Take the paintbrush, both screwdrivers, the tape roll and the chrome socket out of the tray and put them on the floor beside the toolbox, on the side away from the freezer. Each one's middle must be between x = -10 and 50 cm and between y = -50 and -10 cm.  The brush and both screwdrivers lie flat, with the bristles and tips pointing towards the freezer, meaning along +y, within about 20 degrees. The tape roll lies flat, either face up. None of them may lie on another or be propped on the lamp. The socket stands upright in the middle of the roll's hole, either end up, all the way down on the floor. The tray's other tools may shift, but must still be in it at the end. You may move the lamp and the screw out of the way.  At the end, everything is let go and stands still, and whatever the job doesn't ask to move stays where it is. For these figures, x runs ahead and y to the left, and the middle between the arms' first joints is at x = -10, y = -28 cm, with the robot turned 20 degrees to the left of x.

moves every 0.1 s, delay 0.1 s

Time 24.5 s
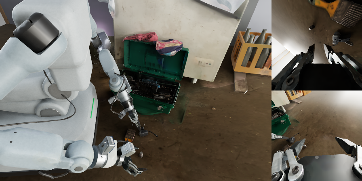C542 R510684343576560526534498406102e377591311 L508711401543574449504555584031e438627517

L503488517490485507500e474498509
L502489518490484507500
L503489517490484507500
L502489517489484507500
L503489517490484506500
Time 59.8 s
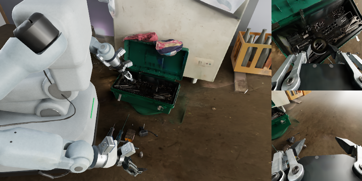C542 R510684343576560526534498406102e377591311 L493688485548585519554488417056e383614522

L507502475498508500490
L507504476498508500490e506510493
L508505469498510500490e509512491
L509506463498511500490
L507504475499508500490
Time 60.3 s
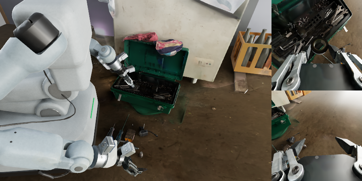C542 R510684343576560526534498406102e377591311 L497689469551586507538485409056e388619519

L506505475499508500490
L507507470499511500490
L508508463498513501490
L506506476499508501490
L506507476499508500490e523505506
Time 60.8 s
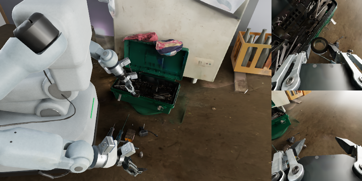C542 R510684343576560526534498406102e377591311 L501691455550586497522484404056e395623517

L506510469499511500490e529505508
L508512466499513500490
L504508478499508501490
L504509479500508501490
L505512471500512500490e531503504
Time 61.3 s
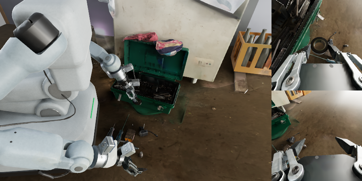C542 R510684343576560526534498406102e377591311 L503695442549586487506482402056e406626518

L506515465499514500490e538503505
L506516469500513499490
L505517468500513498490
L503517466500513498490e531504496
L502511480501508499490e528500502
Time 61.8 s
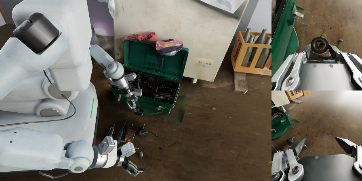C542 R510684343576560526534498406102e377591311 L506702425546585475483481403056e419629517

L503510479501507498490
L503513472500510496490
L502517466500512496490e527503492
L502513482500507498490e524499498
L503511480500508496490
